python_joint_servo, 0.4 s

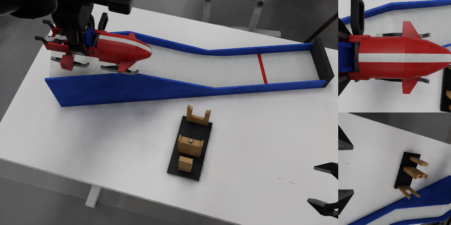R joints 65 -116 -25 -103 -31 -20 15, 415 -222 170, 26 65 -72, 90 10 41, 60. L joints 72 133 60 -80 26 34 -68, 542 345 243, -2 -1 -100, -99 -15 2, 50. Camera 151 7 853, 42 15 -90, 33 -94 0
right.servo_j([1.131, -2.033, -0.444, -1.796, -0.548, -0.341, 0.264])
right.gripper.move(0.060)
left.servo_j([1.258, 2.313, 1.041, -1.393, 0.452, 0.597, -1.189])
left.gripper.move(0.050)

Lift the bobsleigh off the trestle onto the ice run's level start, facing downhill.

left.servo_j([1.377, 2.370, 1.075, -1.147, 0.542, 0.692, -1.122])
left.gripper.move(0.009)
